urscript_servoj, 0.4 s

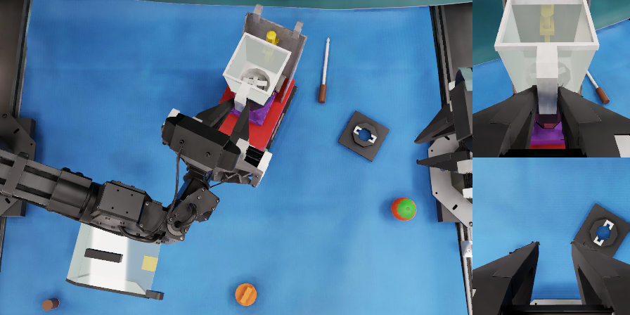R joints 7 -52 49 -3 64 5, -10 -267 225, 0 50 -87, 100 1 0, 24. L joints -20 18 11 75 73 -117, 54 -6 216, 87 -40 -27, -41 -91 2, 14. Camera -153 3 790, 22 -1 -97, 1 -100 1
servoj([0.1201, -0.9116, 0.8465, -0.0521, 1.1120, 0.0952]) # right
rq_move(164) # right
servoj([-0.3518, 0.3105, 0.1935, 1.3075, 1.2702, -2.0410]) # left
rq_move(204) # left

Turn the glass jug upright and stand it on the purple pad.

rq_move(160) # right
servoj([-0.3518, 0.3220, 0.2040, 1.3114, 1.2645, -2.0617]) # left
rq_move(255) # left
